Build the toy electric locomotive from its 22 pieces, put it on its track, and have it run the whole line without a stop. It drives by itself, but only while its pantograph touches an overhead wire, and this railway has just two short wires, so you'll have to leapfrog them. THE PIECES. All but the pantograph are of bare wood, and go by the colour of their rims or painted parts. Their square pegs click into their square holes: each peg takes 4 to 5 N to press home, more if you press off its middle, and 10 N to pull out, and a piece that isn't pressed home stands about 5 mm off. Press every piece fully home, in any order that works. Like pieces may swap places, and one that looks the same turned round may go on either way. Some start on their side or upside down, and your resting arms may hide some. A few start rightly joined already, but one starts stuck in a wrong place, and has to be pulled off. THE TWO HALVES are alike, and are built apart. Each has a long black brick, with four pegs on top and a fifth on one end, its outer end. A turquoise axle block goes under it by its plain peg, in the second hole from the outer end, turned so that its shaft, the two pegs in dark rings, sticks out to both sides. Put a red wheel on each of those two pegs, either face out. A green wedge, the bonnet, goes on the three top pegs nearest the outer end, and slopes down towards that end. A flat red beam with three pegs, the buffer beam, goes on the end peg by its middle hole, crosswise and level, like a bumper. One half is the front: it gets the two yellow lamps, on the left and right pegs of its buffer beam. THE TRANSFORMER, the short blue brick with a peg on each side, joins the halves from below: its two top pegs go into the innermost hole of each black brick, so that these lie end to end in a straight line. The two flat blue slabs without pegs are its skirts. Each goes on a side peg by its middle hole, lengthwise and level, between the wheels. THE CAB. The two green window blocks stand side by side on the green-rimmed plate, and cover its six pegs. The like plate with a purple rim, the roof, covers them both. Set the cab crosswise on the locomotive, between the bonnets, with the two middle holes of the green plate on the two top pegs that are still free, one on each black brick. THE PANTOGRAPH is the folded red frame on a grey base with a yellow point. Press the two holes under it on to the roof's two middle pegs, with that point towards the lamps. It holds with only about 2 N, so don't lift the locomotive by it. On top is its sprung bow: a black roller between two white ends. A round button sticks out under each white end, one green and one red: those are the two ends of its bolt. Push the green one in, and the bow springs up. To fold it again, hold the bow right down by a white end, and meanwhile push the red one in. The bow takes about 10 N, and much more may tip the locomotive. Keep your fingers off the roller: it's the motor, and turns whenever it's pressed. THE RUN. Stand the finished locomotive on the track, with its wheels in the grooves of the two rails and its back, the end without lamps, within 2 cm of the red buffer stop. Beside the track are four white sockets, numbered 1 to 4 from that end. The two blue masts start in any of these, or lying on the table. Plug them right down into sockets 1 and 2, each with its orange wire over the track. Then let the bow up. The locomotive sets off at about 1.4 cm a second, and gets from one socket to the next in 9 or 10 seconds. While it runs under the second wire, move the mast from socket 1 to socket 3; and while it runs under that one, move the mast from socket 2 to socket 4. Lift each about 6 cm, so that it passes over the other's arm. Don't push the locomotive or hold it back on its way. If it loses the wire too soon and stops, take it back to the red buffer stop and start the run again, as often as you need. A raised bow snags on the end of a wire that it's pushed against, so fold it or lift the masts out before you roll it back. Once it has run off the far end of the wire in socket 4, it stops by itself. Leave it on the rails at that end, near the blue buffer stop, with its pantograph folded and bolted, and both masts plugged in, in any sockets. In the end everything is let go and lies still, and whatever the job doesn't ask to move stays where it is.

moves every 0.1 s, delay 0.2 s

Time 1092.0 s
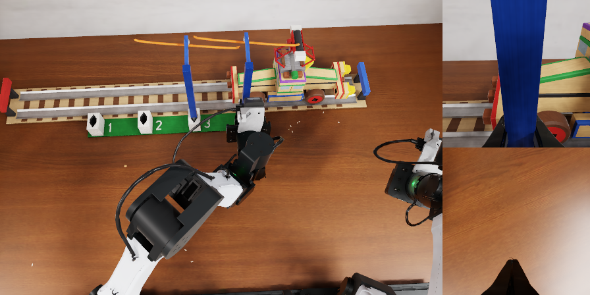C569 R594681303515592537592500461000 L515699362496513599600500504016

L498505498
L497505498
L497505498
L498505498
